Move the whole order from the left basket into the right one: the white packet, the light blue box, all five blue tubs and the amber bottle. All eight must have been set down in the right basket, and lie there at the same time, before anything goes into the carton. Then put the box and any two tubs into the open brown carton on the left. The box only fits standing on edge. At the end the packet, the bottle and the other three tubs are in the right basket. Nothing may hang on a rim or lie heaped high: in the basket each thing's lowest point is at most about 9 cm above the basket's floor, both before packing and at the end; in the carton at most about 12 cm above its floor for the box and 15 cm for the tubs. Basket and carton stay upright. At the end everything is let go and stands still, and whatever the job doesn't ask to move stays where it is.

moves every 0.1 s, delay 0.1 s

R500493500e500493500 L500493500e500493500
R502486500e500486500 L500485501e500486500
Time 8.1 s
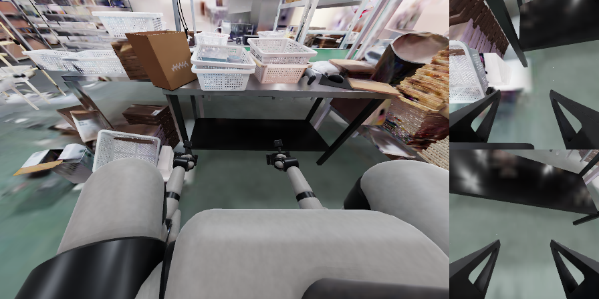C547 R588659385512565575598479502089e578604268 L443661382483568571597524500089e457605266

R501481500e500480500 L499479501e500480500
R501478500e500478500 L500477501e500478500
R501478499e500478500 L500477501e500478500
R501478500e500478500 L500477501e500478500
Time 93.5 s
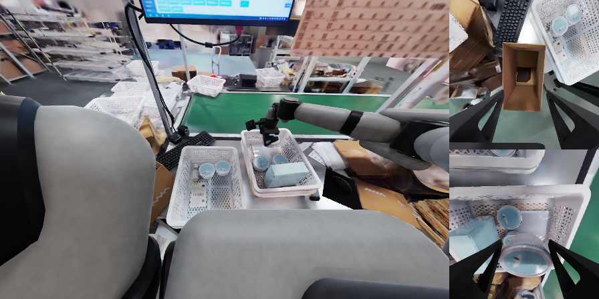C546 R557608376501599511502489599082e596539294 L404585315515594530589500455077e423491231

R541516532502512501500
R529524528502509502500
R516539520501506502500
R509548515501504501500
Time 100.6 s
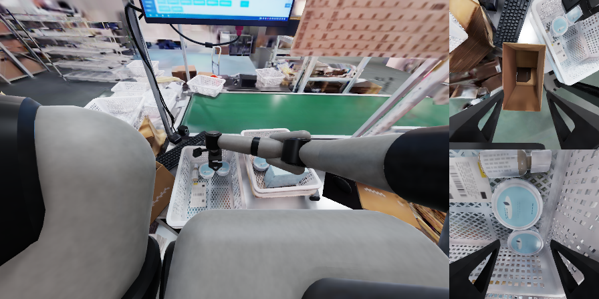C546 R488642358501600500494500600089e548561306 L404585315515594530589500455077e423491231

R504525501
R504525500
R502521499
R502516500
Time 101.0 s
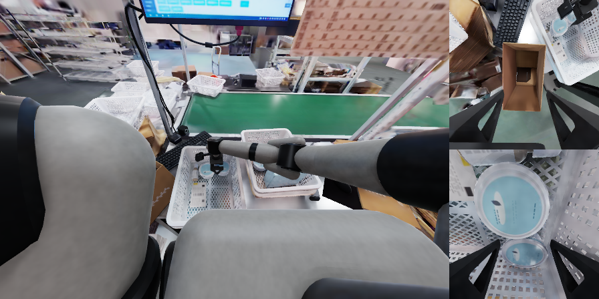C546 R490652358501600500494500600089e547565305 L404585315515594530589500455077e423491231

R501508500
hold
R499498501
R499498501
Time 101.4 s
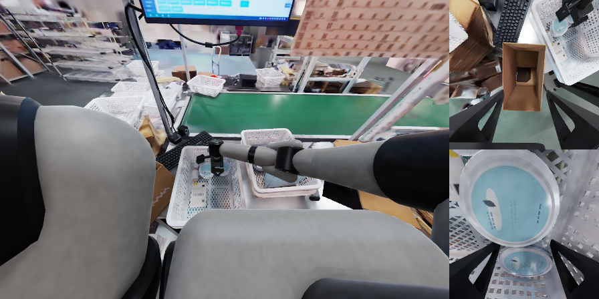C546 R490654358501600499494501600089e546566304 L404585315515594530589500455077e423491231

R499498501
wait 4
R501499500500500500494
R500499500500500500494
R500499500500500500488
R501499500500500500488
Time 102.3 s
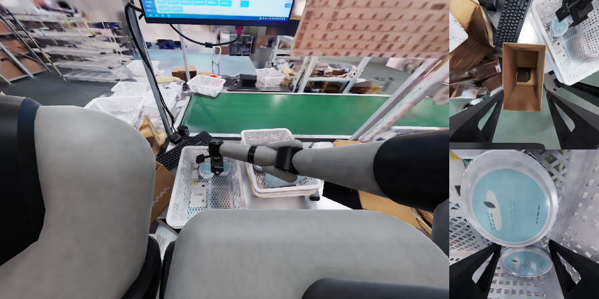C546 R490654358501600499494501600080e546566305 L404585315515594530589500455077e423491231

R501499500500500500488
R500499500500500500488
R500500500500500499488
R501500500500500499488
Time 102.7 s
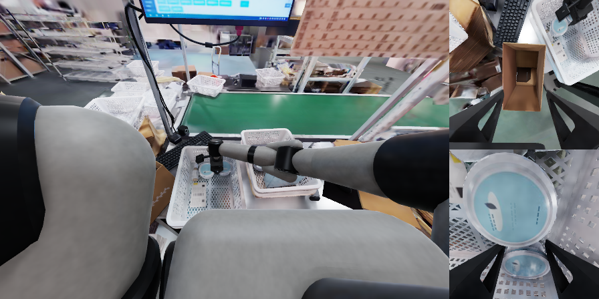C546 R489654358500600500493500600065e545566305 L404585315515594530589500455077e423491231

R504500500500500499488
R505501500500500499488
R505501500500501499488
R505501500500501499488
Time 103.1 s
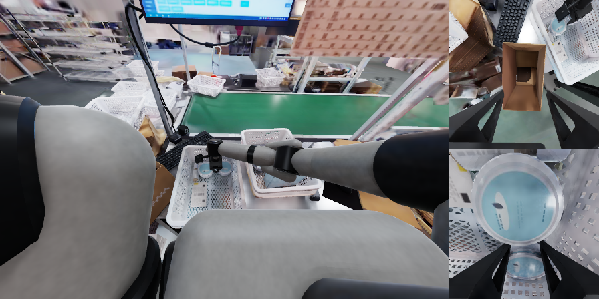C546 R489653359499600500493500600047e545566305 L404585315515594530589500455077e423491231

R505501500500501499488
R505501500500501499488
R504502500500500499488
R503501500500500499488
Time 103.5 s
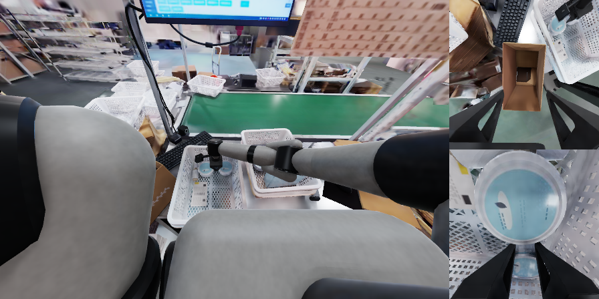C546 R489653359500600500493500600029e545566305 L404585315515594530589500455077e423491231

R503501500500500499488
R503501500500500500488
R502501499499500500489
R501501499499500500491
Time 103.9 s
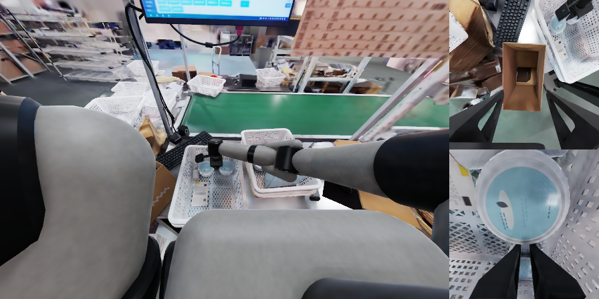C546 R490654359500600501494499600010e545566305 L404585315515594530589500455077e423491231

R500500498499500500494
R499499499
R498499499
R498499499
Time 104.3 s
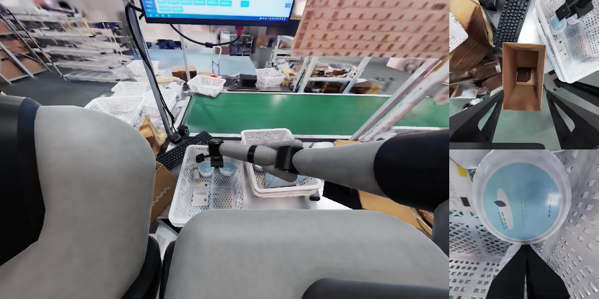C546 R490654359501600500494500600000e546566305 L404585315515594530589500455077e423491231

R498499499
R498499499
R498499499
R498499499
R498499499
R498499499
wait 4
R499498500
R499498500
R499498501
R499498501
R499489500500500500540
R499479500500500500540
R506471500500501500540
R510465503501501501540
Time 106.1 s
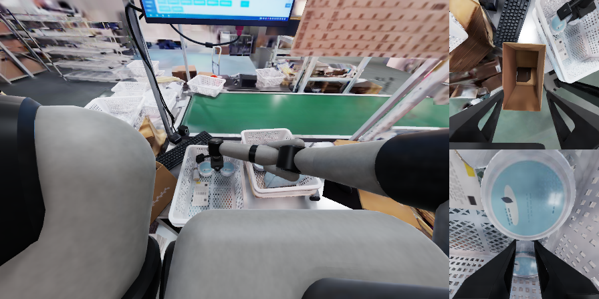C546 R491649358501600500495500600044e549564305 L404585315515594530589500455077e423491231

R514475502501501500540
R517485501501502499530
R509491500500501500514
R501495500499500501505
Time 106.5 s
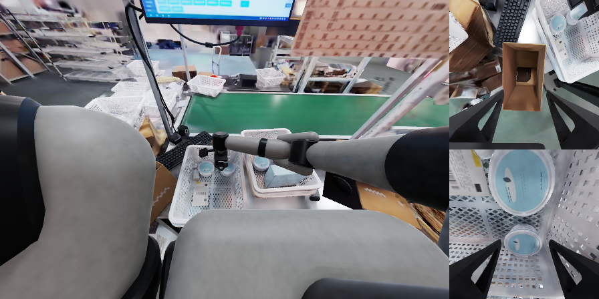C546 R498643358502600501498499600088e555561306 L404585315515594530589500455077e423491231

R496495500
R495495500
R495495500
R495495500
R496496500
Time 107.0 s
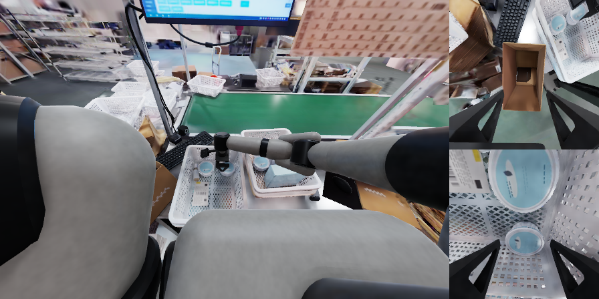C546 R498643358502600500498500600089e556561306 L404585315515594530589500455077e423491231

R496496500
R497496500
R498497501
R499498501
